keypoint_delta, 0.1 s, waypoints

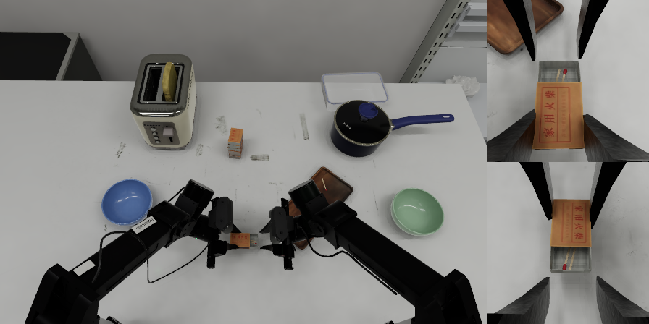R 58 845 260, -66 75 0, 2 1 100, 38. L -16 841 259, 70 72 -3, -3 -2 -100, 37. Camera 902, 0 87 50, 100 -1 0

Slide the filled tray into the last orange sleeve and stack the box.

R494500498500500507500500493 L500500499499500505499500496
